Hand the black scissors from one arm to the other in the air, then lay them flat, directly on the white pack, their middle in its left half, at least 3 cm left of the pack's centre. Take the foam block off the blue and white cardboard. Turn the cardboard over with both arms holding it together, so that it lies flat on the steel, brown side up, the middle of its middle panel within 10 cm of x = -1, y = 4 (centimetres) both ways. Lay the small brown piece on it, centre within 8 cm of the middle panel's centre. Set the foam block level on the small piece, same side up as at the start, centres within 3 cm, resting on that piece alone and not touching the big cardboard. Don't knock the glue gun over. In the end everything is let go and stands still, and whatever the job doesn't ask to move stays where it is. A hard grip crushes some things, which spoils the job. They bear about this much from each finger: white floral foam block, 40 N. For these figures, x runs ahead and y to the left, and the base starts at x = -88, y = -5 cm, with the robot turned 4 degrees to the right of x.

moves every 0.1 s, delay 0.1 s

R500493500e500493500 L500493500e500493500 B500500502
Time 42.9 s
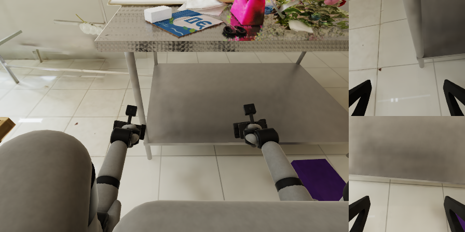C546 R585654383513564575598479501089e574601264 L450657382491568573598518495089e457601266

R500484502e500485501 L498486500e500486500
R500478502e500480501 L498480500e500480500
R500476502e500478501 L499478500e500478500
R500476502e501477501 L499478500e500478500
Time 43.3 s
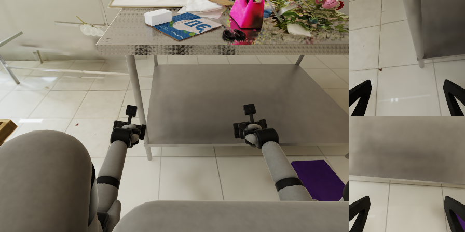C547 R590658382513564575598479501089e579606264 L455661382491568573598518495089e461606266

R500476502e501477501 L499478500e500478500
R501476502e500477501 L499478500e500478500
R500475502e500477501 L499478500e500478500
R500475502e500477501 L500478500e500478500
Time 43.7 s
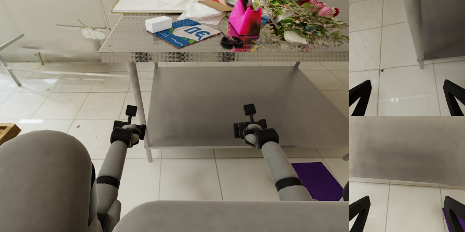C546 R590650383512564576598479502089e580598265 L455653381490568573598518496089e463598265

R500476502e500477501 L500478500e500478500
R500476501e500477501 L500478500e500478500
R500476502e501477501 L500478500e500478500
R501476502e501477501 L500478500e500478500
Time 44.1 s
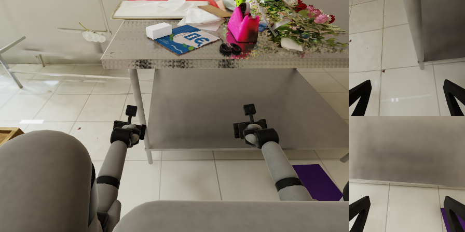C546 R585657383513564575598479501089e574605264 L450660383491568573598518495089e456605266

R501476502e500478501 L500478500e500478500
R500476501e500478501 L499478500e500478500
R500476502e500477501 L499478500e500478500
R501476502e500477501 L500478500e500477500
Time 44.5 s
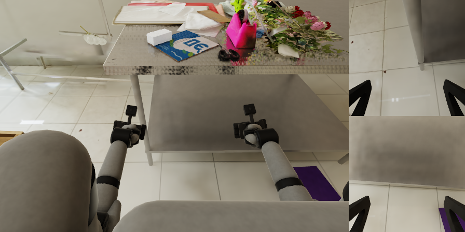C546 R584654387513564575598479502089e574602268 L449657386490568573598518496089e456602269

R500475502e500477501 L500477500e500477500
R500476501e501477501 L499477500e500478500
R500476502e501478501 L499478500e500478500
R500476502e500478501 L500478500e500478500
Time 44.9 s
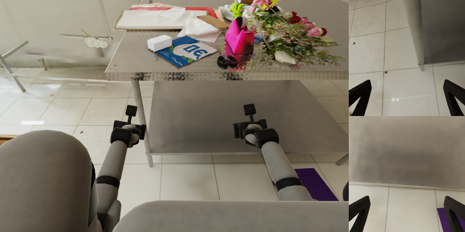C546 R589652384512564576598479502089e579599266 L453655383490568573598518496089e461599266

R500476502e500478501 L500478500e500478500
R500476502e500477501 L500478500e500478500
R501475502e500477501 L499478500e500477500
R500475502e500477501 L499478500e500477500
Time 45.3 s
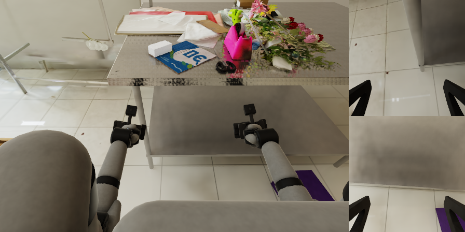C546 R586656380515564575598479499089e573604262 L451659383492568573598518493089e455604266

R500476502e501477501 L500477500e500478500
R500476502e501478501 L500478500e500478500
R501476502e500478501 L500478500e500478500
R500476501e500478501 L499478500e500478500
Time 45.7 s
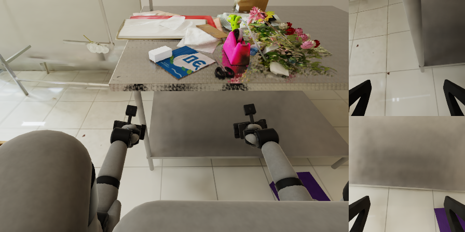C546 R589651384513564575598479502089e578599266 L453654383490568573598518496089e461599266

R500476501e500477501 L499478500e500477500
R500476502e501477501 L500478500e500477500
R500475502e501477501 L500477500e500478500
R500477502e500480501 L500479500e500480500
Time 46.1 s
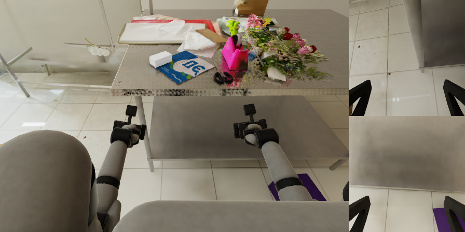C546 R582654379513564575598479501089e572602261 L447657379491568573598518496089e454602263

R501485502e500487501 L500487500e500487501
R500492502e500493501 L499494500e499493501
R500496502e501497501 L499497500e499497501
R500496502e501498501 Le500499500
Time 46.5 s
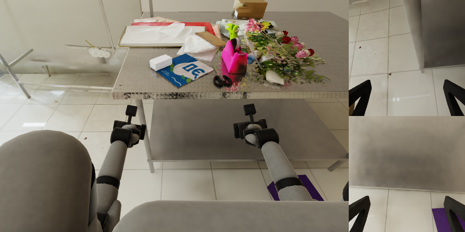C546 R584656384513564575598479501089e574603266 L449658383491568573598518495089e456603267

R501497501e500499500 Le500499500
R501497501
R500498501
R500498501
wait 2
R502490499500500501500 L508486498499507499500
R503481497 L517473495499515499500
R504474497501499503492 L524459493499521499489
R506475496500499504492 L527456490498524498489
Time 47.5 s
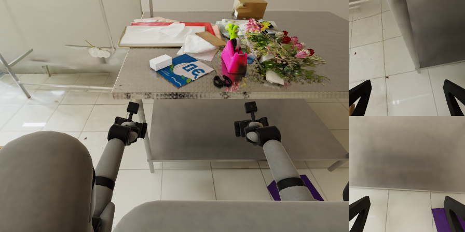C546 R585650384512564576598480501087e575603265 L454651383501568573597517482087e451602265

R506474494499499504489 L530453489497526497487
R504472492499499504493 L529452489497527498494
R505467493500499504489 L530448491498527498490
R506467494500499504493 L530449490498527498493
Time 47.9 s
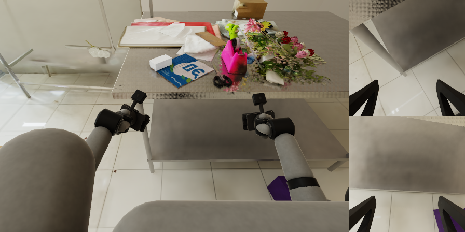C546 R587638382509564576599484502073e578603263 L467633378530570565585512448070e437594264

R505467494500499505490 L530450493497527498489
R504467494499499505494 L530449496498527498494
R505466494500499504490 L530446501499527498491
R504466495500499504493 L530446503498527498494
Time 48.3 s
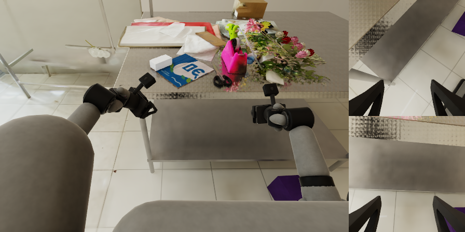C546 R590626379504565576600490502061e581602262 L480613376554570546559507420056e427581271

R504463496501499504489 L529447505498526498490
R504463496501498505493 L529445506499526497494
R504467496500499504492 L530445507499526497491
R503472497500499503500 L532446507499526497495
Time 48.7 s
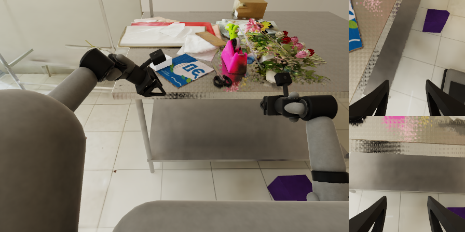C546 R592613377501565576600496503048e583600263 L491594376569569520526502403044e426566284

R500473498500498503493 L530452506500522497493
R502474497500499503495 L526457505500519497500
R501483498 L516476502500511499500
R499492500 L507491501500504500500
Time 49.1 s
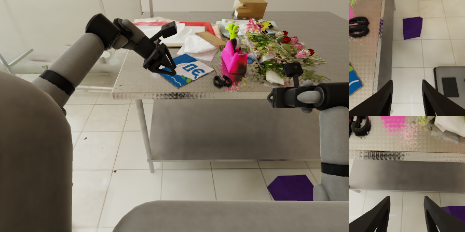C546 R594604376498565576600499503040e585598266 L501576378575567499497501400035e432557295

R497499500 L503500498
R498500500 L502500498
R498500500 L502500499
R498499500
hold
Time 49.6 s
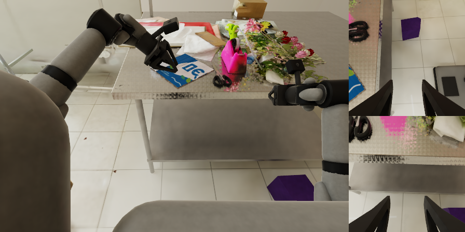C546 R593602377498564576600499504040e585598267 L502575379574567497496501400035e433555296

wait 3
B504503500
B507507500
B511510500
B513512500
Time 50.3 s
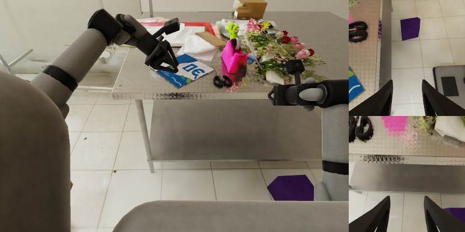C546 R593602377497565576600500504040e585598267 L502575379574567497495501400035e433555296

B514513500
B515513500
B515513500
B515514500
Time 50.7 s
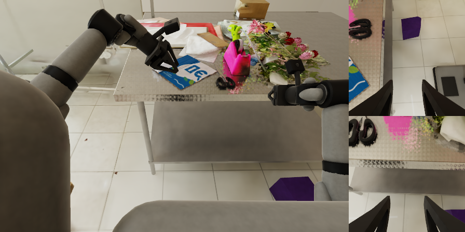C546 R592604377497565576600500504040e584600267 L501577379574567497495501400035e432557297

B515514500
B514514500
B514513500
B514513500
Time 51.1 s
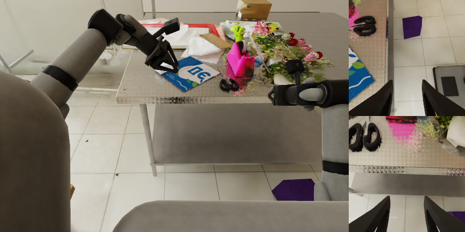C546 R592599374497565576600500504040e585595265 L502572376574567497495501400035e433552294

B515513500
B515513500
B515514500
B515514500
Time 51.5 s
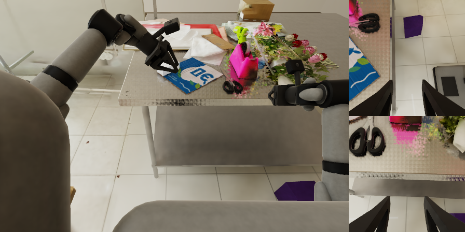C546 R594603375497565576600500504040e586599265 L503576377574567497495501400035e434556295

B514514500
B514513501
B514513500
B515513500
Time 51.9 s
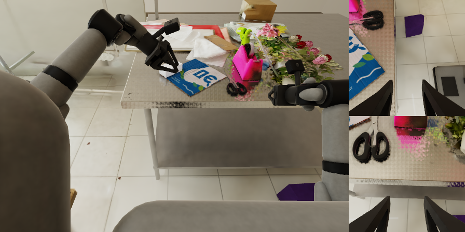C547 R595603377496565576600500505040e588599268 L504576378574567497496501400035e436556296

B515513500
B515514500
B515514500
B514514500
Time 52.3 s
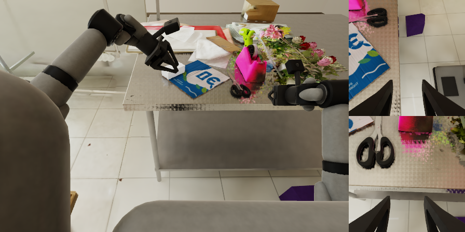C547 R593604374497565576600500504040e585600264 L502577375574567497496501400035e433557293

B514513501
B514513500
B515513500
B515513500
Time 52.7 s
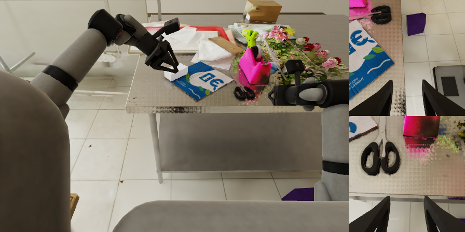C546 R591601378496565576600500505040e584597268 L500574379574567497496501400035e432554296

B515513500
B515514500
B514514500
B514514500
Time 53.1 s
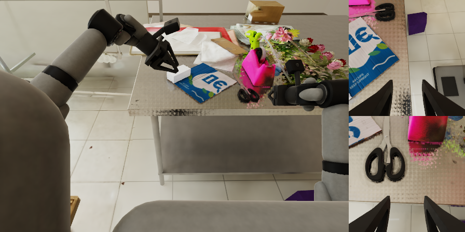C547 R592608378497565576600500505040e585604268 L501581380574567497496501400035e433561297

B514513500
B515513500
B515513500
B515513501
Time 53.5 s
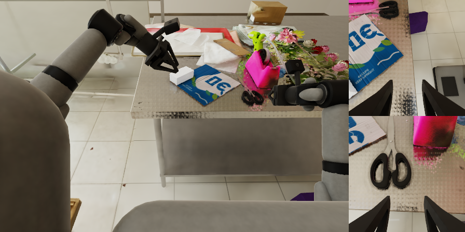C546 R594603376497565576600500504040e586598266 L503576377574567497496501400035e434556295

B515514500
B514514500
B514514500
B514513500
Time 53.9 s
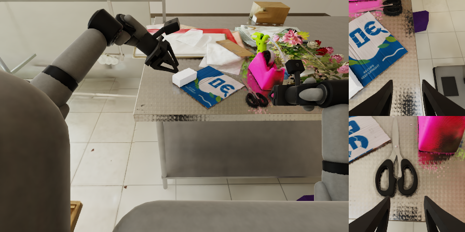C546 R592603375497565576600500505040e585599266 L502576377574567497496501400035e433556294

B515513500
B511510500
B507507500
B504504500
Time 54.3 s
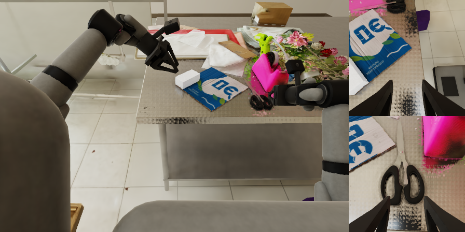C546 R594603377497565576600500504040e586598267 L504576379574567497495501400035e434556297

hold
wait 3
R498506507497498500500
R497513514494497500500
R496517519493496499500
